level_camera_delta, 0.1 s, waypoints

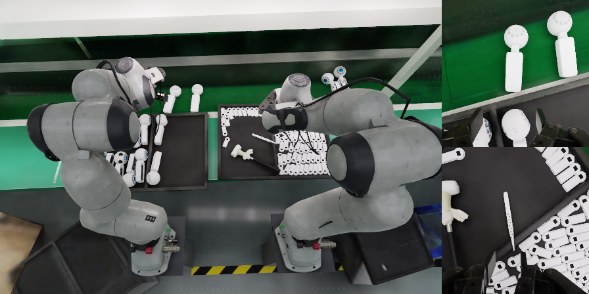R 229 969 592, -3 100 8, 62 -5 79, 36. L -320 950 755, 7 95 32, 97 0 -23, 70. Camera 1109, -2 89 46, 100 2 0

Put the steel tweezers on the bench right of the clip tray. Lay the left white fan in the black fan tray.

R480560520495491498501 L510550560498506500499
